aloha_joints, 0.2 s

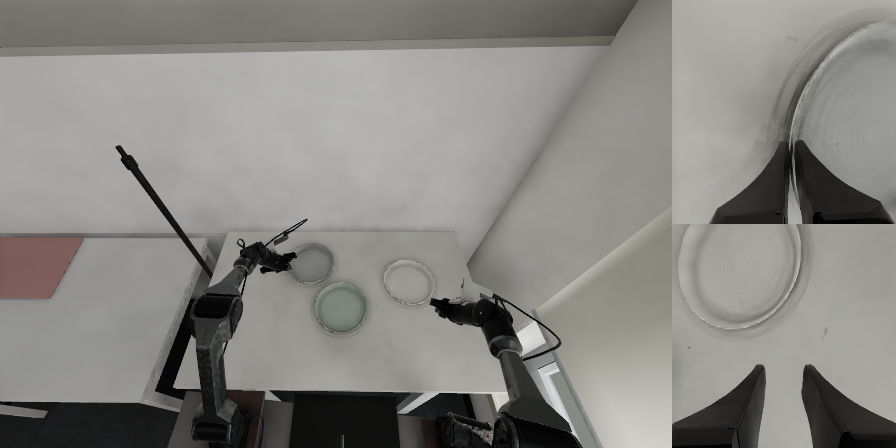R joints -11 77 -45 22 42 -6, 293 -304 129, 43 14 -89, -28 -92 -28, 23. L joints -2 127 -92 -28 42 -5, 502 215 25, 32 -29 -90, 27 -89 38, 2. Camera -41 -6 921, 65 3 -76, 3 -100 -2
[-0.043, 2.214, -1.607, -0.490, 0.737, -0.080, 0.03, -0.200, 1.341, -0.787, 0.377, 0.729, -0.107, 0.26]

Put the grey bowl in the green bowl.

[-0.048, 2.209, -1.615, -0.482, 0.746, -0.095, 0.00, -0.215, 1.369, -0.835, 0.409, 0.754, -0.118, 0.25]
